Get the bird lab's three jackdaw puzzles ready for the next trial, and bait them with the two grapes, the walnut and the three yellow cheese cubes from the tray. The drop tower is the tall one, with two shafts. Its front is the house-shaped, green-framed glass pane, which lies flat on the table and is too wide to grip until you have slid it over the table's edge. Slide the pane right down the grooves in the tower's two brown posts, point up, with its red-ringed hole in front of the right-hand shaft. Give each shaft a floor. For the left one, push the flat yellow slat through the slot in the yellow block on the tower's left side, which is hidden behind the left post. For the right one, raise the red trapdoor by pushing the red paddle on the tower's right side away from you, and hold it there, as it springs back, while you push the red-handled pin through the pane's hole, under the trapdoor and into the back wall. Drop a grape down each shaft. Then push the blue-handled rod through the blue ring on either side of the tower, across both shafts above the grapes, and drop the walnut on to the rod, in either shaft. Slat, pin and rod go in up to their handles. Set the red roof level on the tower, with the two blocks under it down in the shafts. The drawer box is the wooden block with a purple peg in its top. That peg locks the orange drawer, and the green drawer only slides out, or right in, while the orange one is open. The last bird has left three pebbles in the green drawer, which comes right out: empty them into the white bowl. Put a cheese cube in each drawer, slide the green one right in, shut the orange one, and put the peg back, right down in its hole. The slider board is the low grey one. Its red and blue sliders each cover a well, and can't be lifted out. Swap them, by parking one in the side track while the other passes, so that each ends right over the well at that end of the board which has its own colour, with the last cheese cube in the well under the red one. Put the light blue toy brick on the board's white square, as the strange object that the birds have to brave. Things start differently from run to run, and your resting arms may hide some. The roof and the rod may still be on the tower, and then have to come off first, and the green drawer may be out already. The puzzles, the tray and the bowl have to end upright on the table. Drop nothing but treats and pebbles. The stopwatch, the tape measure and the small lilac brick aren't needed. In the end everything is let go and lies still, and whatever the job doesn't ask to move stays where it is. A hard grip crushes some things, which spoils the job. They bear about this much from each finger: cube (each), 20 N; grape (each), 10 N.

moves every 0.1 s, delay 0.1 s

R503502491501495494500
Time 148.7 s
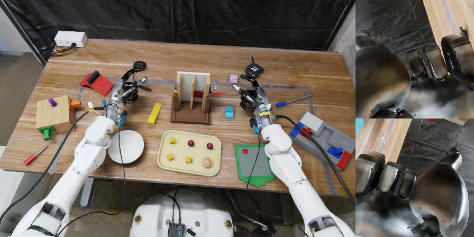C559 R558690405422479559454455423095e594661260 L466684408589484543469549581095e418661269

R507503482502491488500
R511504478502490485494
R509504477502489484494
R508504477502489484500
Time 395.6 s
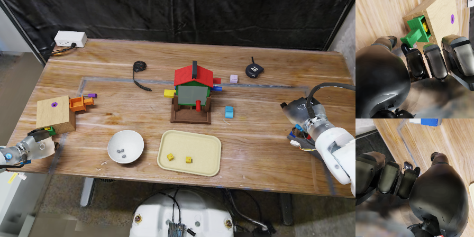C559 R590663347523593527511526404036e630618222 L375710347457577548575501566011e380621230

L497500509
L498500506
L499499506
L498499507
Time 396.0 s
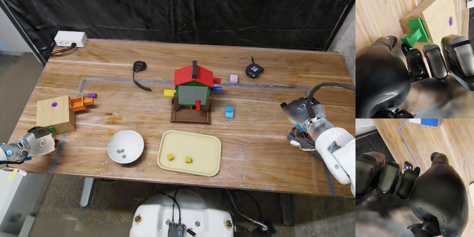C559 R590663347523593527511526404036e630618222 L374710350457577548575501566011e379621233

L498499507
L498499504
L498498504
L498497503
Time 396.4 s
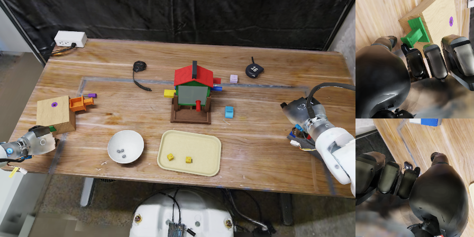C559 R590663347523593527511526404036e630618222 L374711350458577547575501566011e379621234

L498497503
L498497503
L499497503
L499497503
L498497503
L501483499
L503469494
L516473494499501499500
L527485495497501498500
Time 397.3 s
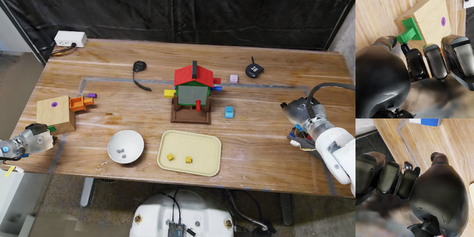C559 R590663347523593527511526404036e630618222 L376704349458577547575501566011e379619231

L535494497496502497500
L536497499496503497500
L536499500496503497500
L537499500496502496500
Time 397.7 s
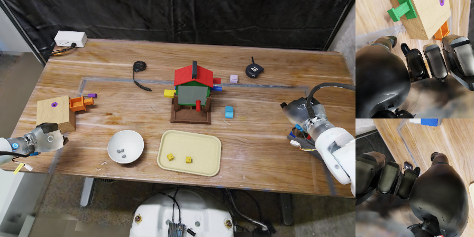C559 R590663347523593527511526404036e630618222 L389702347462582543576501565011e379618231

L537499500495502496505
L536499500495503497505
L536499501496503497500
L536500500496503497500
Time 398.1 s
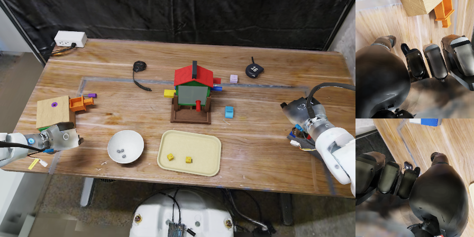C559 R590663347523593527511526404036e630618222 L405701346468587538578501562013e378617236

L536500499495503497505
L536500499495502497505e501505515
L536500500495502497505e502509515
L538499501496503496500
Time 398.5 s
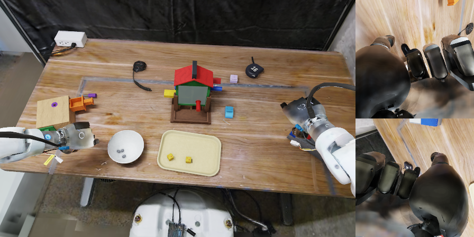C559 R590663347523593527511526404036e630618222 L417702345472590532580503561017e378617241

L537498502497503497500
L536499501496502497500
L536500500495503497505e504512518
L535500500496503498505e506521517
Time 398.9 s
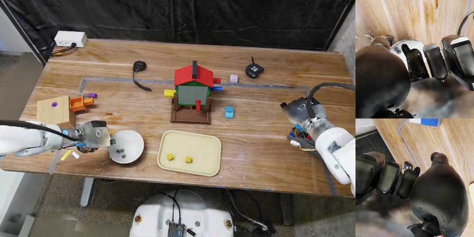C559 R590663347523593527511526404036e630618222 L432701344478594527581503558020e378617248

L540497503497502496505
L539497503496503496500
L537499502496503496505e510522520
L537499502496502496500e512527518
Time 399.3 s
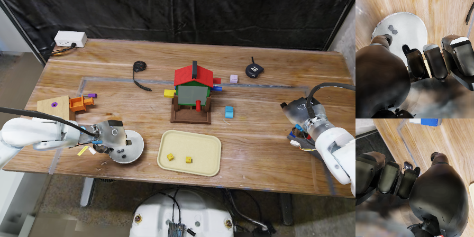C559 R590663347523593527511526404036e630618222 L446702343483596521583503556026e381624255

L539498501496502495500
L537498502496502497500
L537499501496502497505
L537498502496503496505
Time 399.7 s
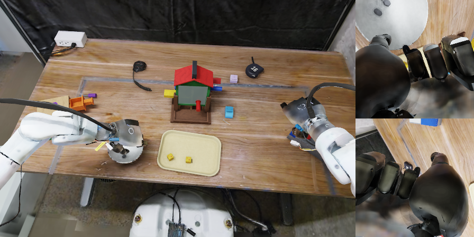C559 R590663347523593527511526404036e630618222 L461702341488598515585503553029e386632262

L537498502496502496505
L536499502496502496500
L537500501495502496500
L536500501495502497500
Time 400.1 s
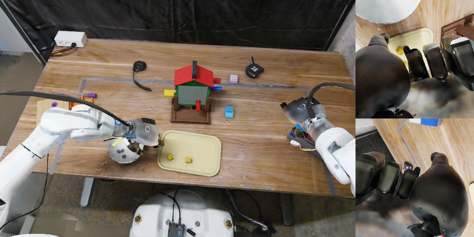C559 R590663347523593527511526404036e630618222 L476701341494599508586501551034e392638269

L523499501498502498500
L519499501498501498506
L519500501497501498506
L522500500497501497500
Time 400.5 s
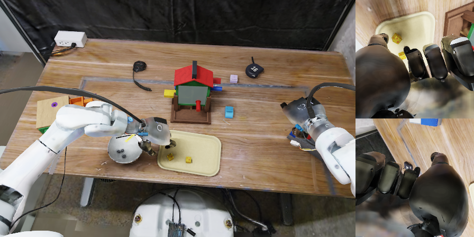C559 R590663347523593527511526404036e630618222 L486701340497600504587501549038e397642274

L514500501
L508505501
L505509501
L504509500
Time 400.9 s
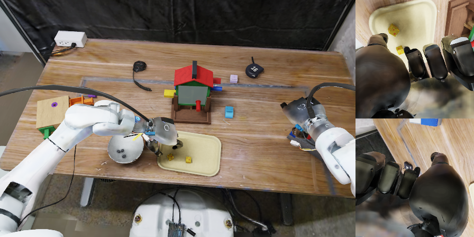C559 R590663347523593527511526404036e630618222 L491702340498600502588500548039e400644276

L504508499
L503508499499501499500
L503508499
L503508500e507507500
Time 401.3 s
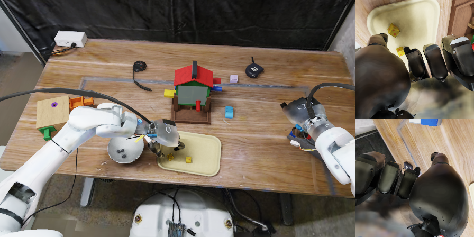C559 R590663347523593527511526404036e630618222 L492706340499600501588500548039e402646276

L503505501e507506500
L502502500
hold
hold
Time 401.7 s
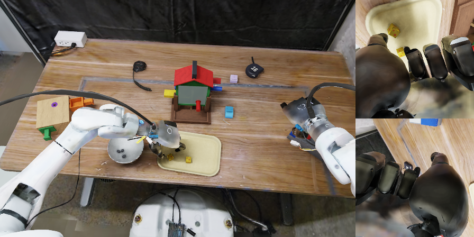C559 R590663347523593527511526404036e630618222 L493707340499600501588500547039e403648276

hold
L499510500
L499517500
L500517498
L501514498
L501512498
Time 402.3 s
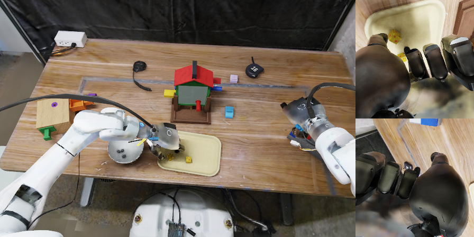C559 R590663347523593527511526404036e630618222 L492713340499600502588500548039e404649275

L501510498
L501509498
L501508499
L501506498
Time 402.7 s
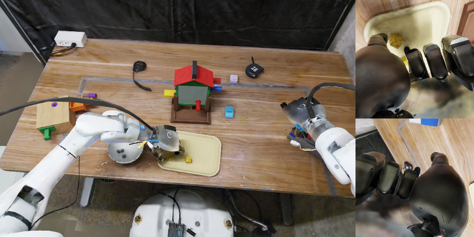C559 R590663347523593527511526404036e630618222 L492716340499600502588500548039e405650275

L501505498
L501507499
L501506499
L501503498499500500493
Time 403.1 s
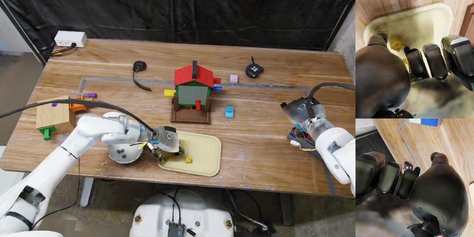C559 R590663347523593527511526404036e630618222 L492719340499600501588500548039e406650275

L501501498499500500493
L500501499499500500487
L500500500499500500487
L500500500500500500492
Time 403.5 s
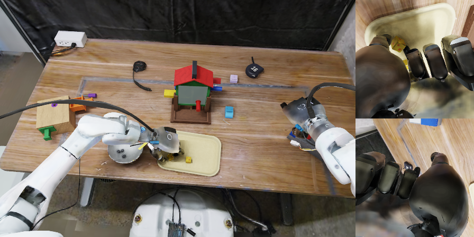C559 R590663347523593527511526404036e630618222 L493719340499600500588501548025e406650275

hold
hold
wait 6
L500485500
L500471500
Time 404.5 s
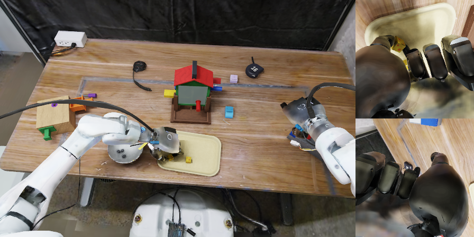C559 R590663347523593527511526404036e630618222 L493718340499600500588501548018e406650275

L491467509501498500500
L481471515501495501500
L472481520500492502500
L470488521500492502500
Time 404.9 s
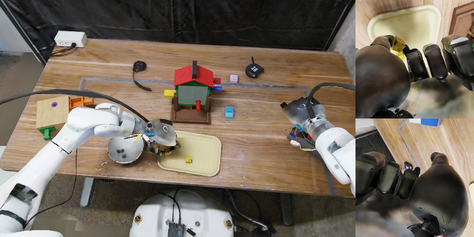C559 R590663347523593527511526404036e630618222 L489707342499600499585501552018e402646276

L468492521500491502500
L468493521499491502500
L468494520499491501500
L467495520500491501500
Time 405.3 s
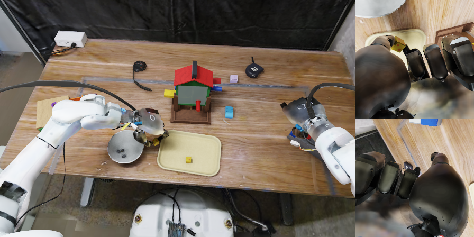C559 R590663347523593527511526404036e630618222 L478704350498600498579503561018e398643275

L467495520500490501500
L468496519499490501500
L468498518499491501500e498498499
L466499519499491501500e499498500
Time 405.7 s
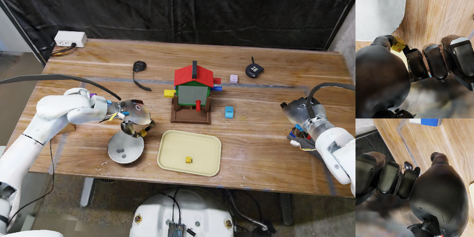C559 R590663347523593527511526404036e630618222 L464701359497600497569504572018e395639275

L467499518500491501500
L467500518500491501500
L467499518500490501500
L466499518500490501500
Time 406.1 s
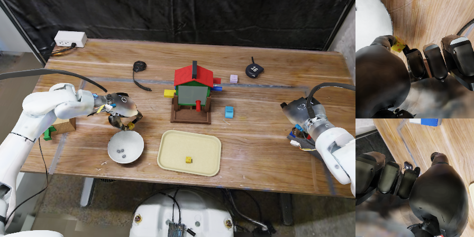C559 R590663347523593527511526404036e630618222 L453701366496600496561505579018e394638275

L466499517500491500500
L466499517500491500500
L466498518500490500500
L466497518501490500500
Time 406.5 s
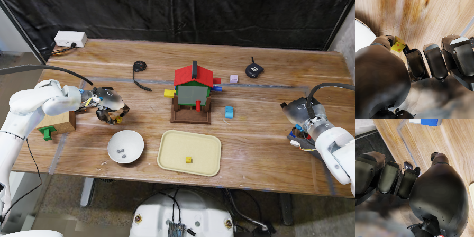C559 R590663347523593527511526404036e630618222 L441701373497600496551505586018e393636275

L466497517501490500500
L465497516501490500500
L466497516501491500500
L465496516501491500500
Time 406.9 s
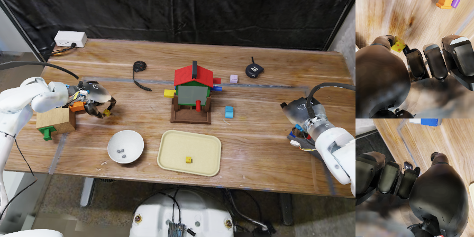C559 R590663347523593527511526404036e630618222 L428701379498600496539504592018e392635275

L465495516501490500500
L465494516501490500500
L466494515501490500500
L466493515501490500500
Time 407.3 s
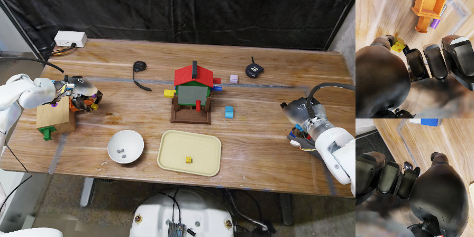C559 R590663347523593527511526404036e630618222 L416699386498600497527503596018e392633277

L465493514502491500500
L466492514502491500500
L478495508501494500500e502500505
L482497508501495499500
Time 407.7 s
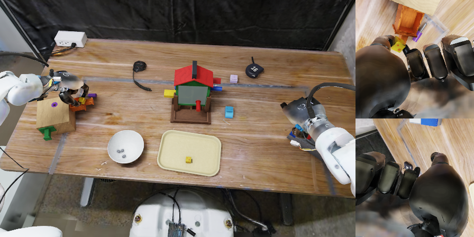C559 R590663347523593527511526404036e630618222 L403697391498600499515501599018e392631279

L484498508501495498500
L481498508501494499500
L487498506501496500500
L494504503
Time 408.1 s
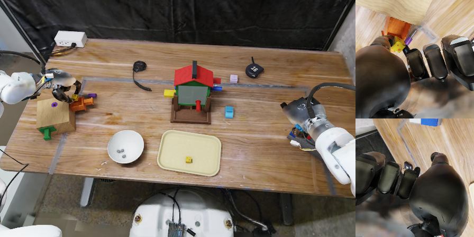C559 R590663347523593527511526404036e630618222 L397696394499600500508500600018e392630281

L498508502
L499510501
L500509500
L500508500
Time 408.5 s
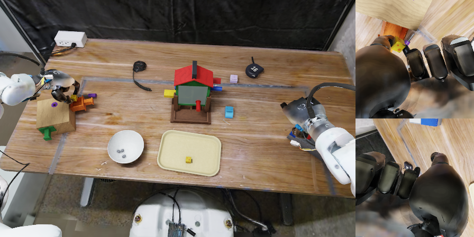C559 R590663347523593527511526404036e630618222 L395699395499600501507500600018e393631281

L500508500
L500509500499499499500
L501506500
L501503500
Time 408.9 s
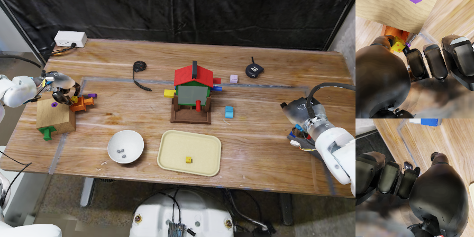C559 R590663347523593527511526404036e630618222 L395702395500600500506500600018e394631282

hold
hold
hold
L501500501500500500519
L500500500500500500519
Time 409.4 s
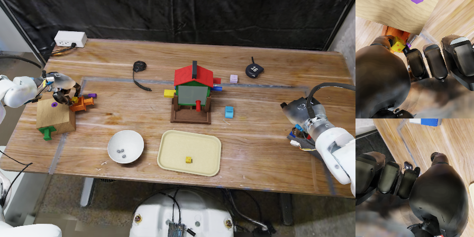C559 R590663347523593527511526404036e630618222 L395702395500600500506500600022e394631282

L500500500500500500509
hold
hold
hold
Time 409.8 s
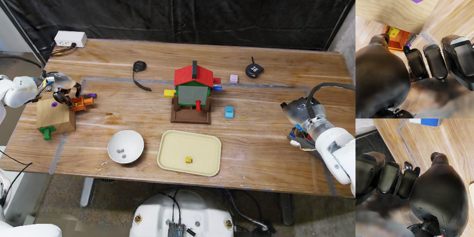C559 R590663347523593527511526404036e630618222 L395702395500600500506500600034e394631282

hold
L501486500
L502472500
L512478506501496501493
L523494509501492501493
L535509506500492500490
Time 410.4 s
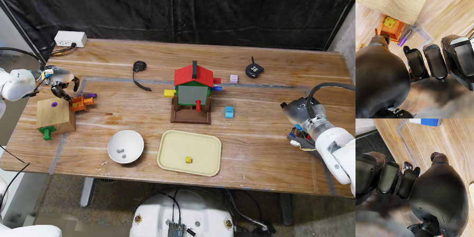C559 R590663347523593527511526404036e630618222 L399695397499600500499500600030e394633280

L536513506500492499492
L534512507500491499490
L534511507500491500493
L532516506500493500495
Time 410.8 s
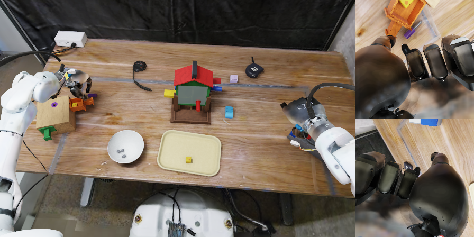C559 R590663347523593527511526404036e630618222 L410699400499600500487500599014e398641278

L529521505500494499500
L517525501499497499500
L508526499
L494517497
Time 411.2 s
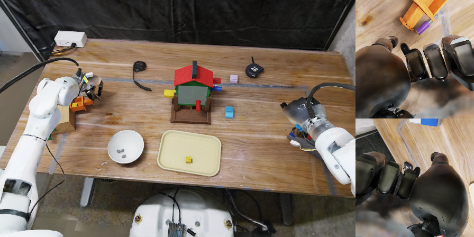C559 R590663347523593527511526404036e630618222 L418707401500600500480500598008e403646278

L489507495
L484500495
L480500494
L477500493
